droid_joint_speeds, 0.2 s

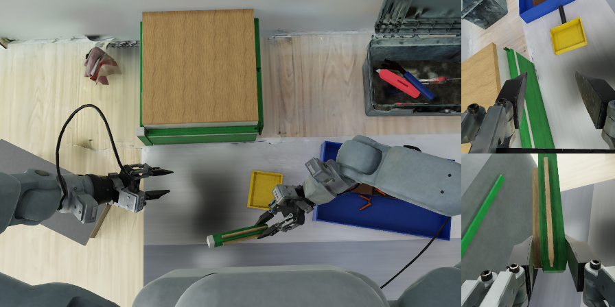R joints -20 38 -67 92 41 1 -56, 146 -38 209, -50 74 -46, 84 28 -46, 28. L joints 127 29 -27 -113 -5 -27 -14, 262 170 288, 15 -76 -63, -85 23 -48, 46. Camera 133 31 1330, 18 -1 -98, -3 -100 0

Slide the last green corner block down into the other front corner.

[-0.07, -0.22, 0.29, 0.00, 0.16, -0.05, -0.51, 1.00, 0.23, -0.28, -0.09, -0.02, 0.70, -0.13, -0.39, 0.53]
